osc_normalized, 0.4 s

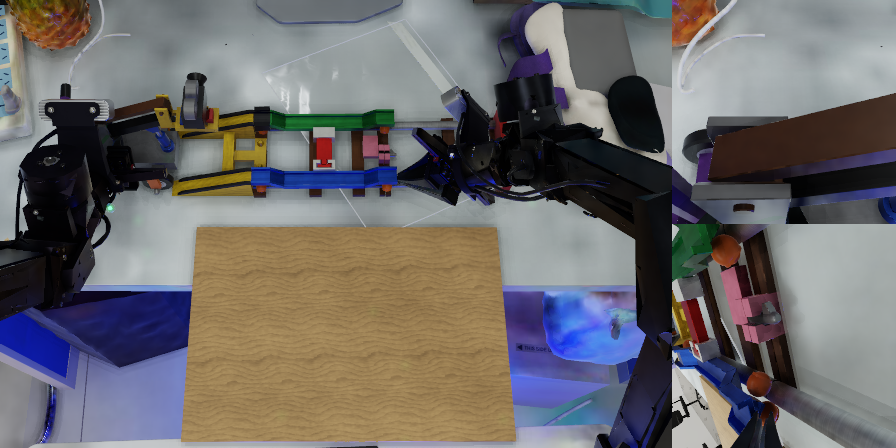R 388 -111 35, 22 73 -65, -19 -62 -76, 0. L 440 259 52, 87 -3 -49, -4 -100 1, 22. Camera -5 -2 855, 37 -2 -93, -4 -100 1

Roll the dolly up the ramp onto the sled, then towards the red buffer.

[-0.001, 0.000, -0.006, -0.003, 0.004, -0.001, 1.00, -0.006, -0.125, 0.007, -0.059, 0.011, 0.005, 1.00]
